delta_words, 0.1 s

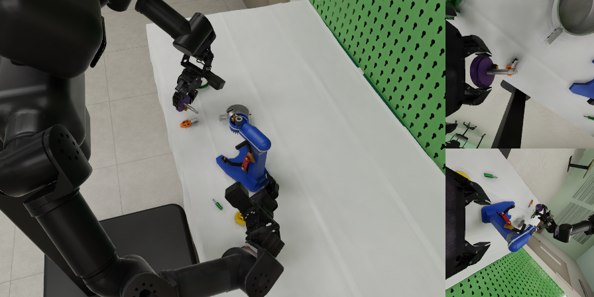R 98 893 560, -1 37 93, 78 -58 24, 83. L -152 978 976, -35 88 -33, -51 -47 -72, 72. Camera 1050, 0 79 61, 100 0 0

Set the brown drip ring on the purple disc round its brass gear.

R left 6 down 10 near 17 tipnear 7 ccw 2 tipright 5 open 4 L right 7 up 4 near 20 tipnear 5 ccw 2 tipright 8 close 12
